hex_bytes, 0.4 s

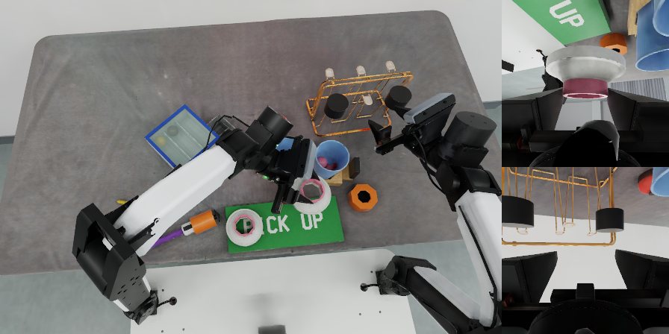R 296 600 341, -40 44 80, -90 -2 -44, 70. L 125 627 178, 74 62 -26, 33 0 95, 51. Camera 796, -1 94 35, 100 1 0

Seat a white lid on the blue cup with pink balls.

8008008008008008002FF75EA128517287F976A9AC
